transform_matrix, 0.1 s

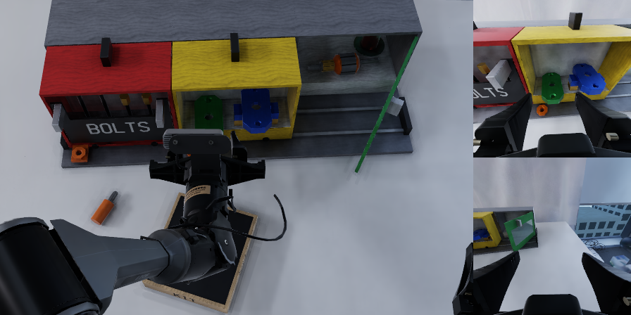R 177 -318 168, 97 -13 -19, -14 -99 -1, 98. L 389 64 92, 93 2 -36, 2 -100 -2, 67. Camera -9 17 755, 48 0 -88, 1 -100 0
right matrix: 0.187 -0.136 0.973 0.177 -0.036 -0.991 -0.132 -0.318 0.982 -0.011 -0.190 0.168; gripper: 0.098
left matrix: 0.359 0.018 0.933 0.389 -0.013 -1.000 0.024 0.064 0.933 -0.021 -0.358 0.092; gripper: 0.067

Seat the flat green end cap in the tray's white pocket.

left matrix: 0.350 0.053 0.935 0.390 0.009 -0.999 0.054 0.064 0.937 -0.011 -0.350 0.082; gripper: 0.066
